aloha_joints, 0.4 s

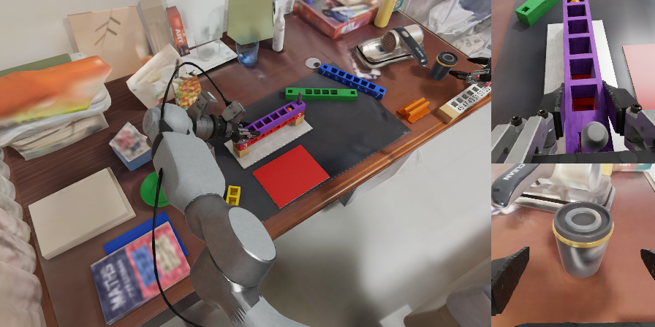R joints -148 -21 80 39 105 5 -44, 659 -680 77, 89 16 -42, 18 -98 1, 99. L joints 148 78 -71 -20 -99 -4 76, 723 46 80, 10 -76 -65, -99 -13 1, 32. Camera 231 308 814, 47 -22 -86, -44 -90 -1
[2.583, 1.368, -1.246, -0.355, -1.730, -0.066, 1.327, 0.32, -2.589, -0.359, 1.388, 0.682, 1.828, 0.095, -0.760, 0.99]

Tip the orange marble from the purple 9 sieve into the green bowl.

[2.549, 1.362, -1.248, -0.371, -1.731, -0.046, 1.335, 0.00, -2.589, -0.359, 1.388, 0.682, 1.828, 0.095, -0.760, 1.00]
